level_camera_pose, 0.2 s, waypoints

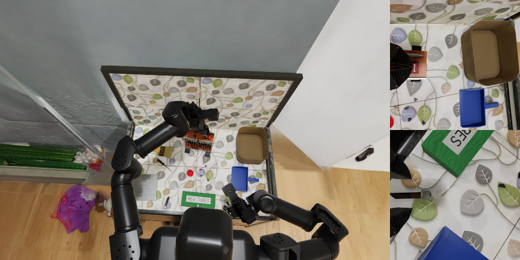R 183 1215 165, -14 96 22, 85 0 53, 41. L 61 1042 497, 42 91 -8, -19 1 -98, 0. Camera 1262, 0 90 44, 100 0 0
R546804291486596522585500553041 L515760374542591492481501402000

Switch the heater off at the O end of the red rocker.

R546804291486596523585500553040 L515765374542591492481500402000
